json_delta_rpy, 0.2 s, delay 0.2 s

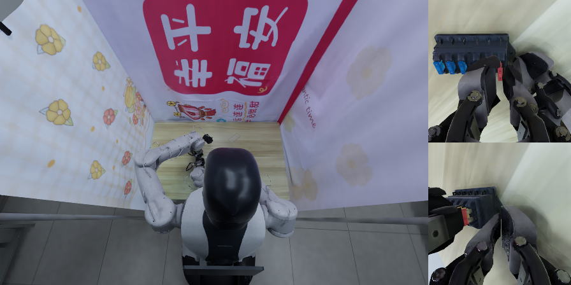R 395 144 12, 73 4 -68, -61 -41 -68, 0. L 422 150 56, 1 -1 -100, -75 -66 -1, 4. Camera -7 28 1303, 38 1 -92, 1 -100 -1

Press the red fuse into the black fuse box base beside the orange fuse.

{"right": {"position": {"x": -0.5, "y": -0.1, "z": 0.0}}, "left": {"position": {"x": 0.1, "y": -0.1, "z": -2.5}, "grip": 0.00}}
